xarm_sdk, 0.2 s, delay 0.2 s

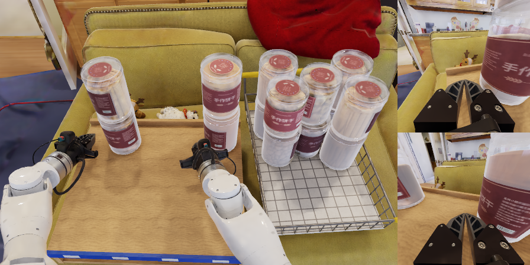R 651 48 144, 88 27 -38, 29 -96 -1, 4. L 701 406 145, 90 -28 -34, -29 -96 0, 0. Camera 4 -1 966, 65 4 -76, 1 -100 -4
right.set_servo_cartesian([650.8, 48.2, 144.4, -179.1, -67.4, 16.0])
right.set_gripper_position(42)
left.set_servo_cartesian([700.7, 406.1, 144.7, 179.5, -70.0, -16.6])
left.set_gripper_position(0)

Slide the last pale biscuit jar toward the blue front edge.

right.set_servo_cartesian([711.2, 124.3, 144.4, -180.0, -69.6, 19.6])
right.set_gripper_position(0)
left.set_servo_cartesian([700.7, 406.3, 144.7, 179.6, -70.0, -16.7])
